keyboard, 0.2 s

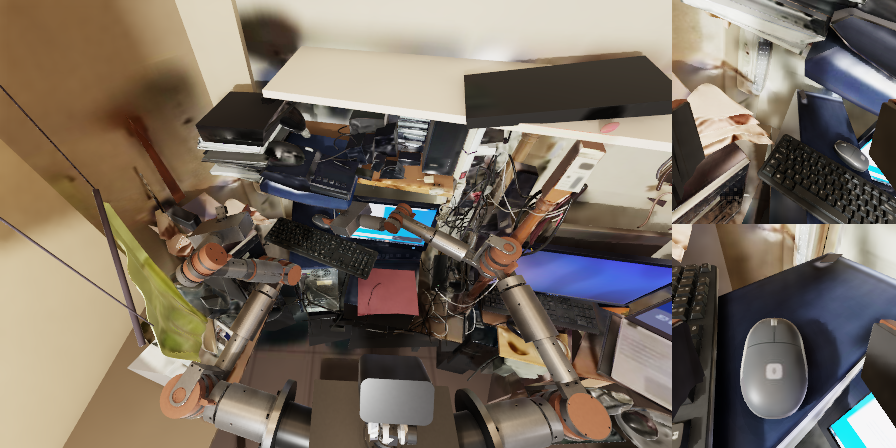R -30 845 744, -71 43 56, 61 -3 79, 68. L -315 639 574, 3 35 94, 97 -25 6, 72. Camera 1183, -1 77 64, 100 2 0

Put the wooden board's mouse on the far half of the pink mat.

R> d3 r7 s3 i5 q1 l3 x1 L> x1
